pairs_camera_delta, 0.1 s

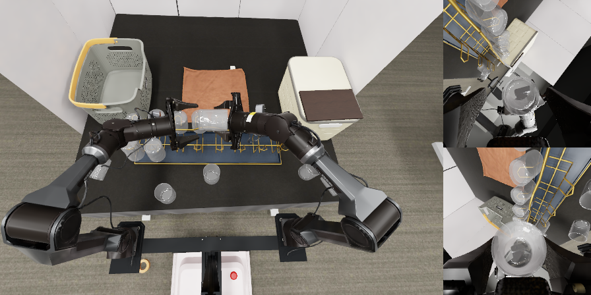R -7 -86 623, -68 -16 72, -1 98 21, 67. L -87 -80 623, 90 -19 40, 3 -88 -48, 97. Camera 850, 4 -40 -92

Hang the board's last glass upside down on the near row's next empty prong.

R: grip=-11 | L: position x=+29 y=-4 z=-6 rotation rx=+1.1 ry=+1.1 rz=-0.1 grip=+1
